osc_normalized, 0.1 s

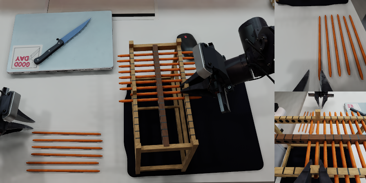R 359 -134 201, -2 86 -51, 100 1 -1, 12. L 358 270 44, -4 -80 -59, -100 5 0, 18. Camera 0 2 830, 49 -3 -87, -6 -100 1

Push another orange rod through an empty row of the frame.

[0.000, 0.000, 0.000, 0.000, 0.000, 0.000, 1.00, 0.002, 0.004, -0.017, 0.000, 0.000, 0.000, 0.55]
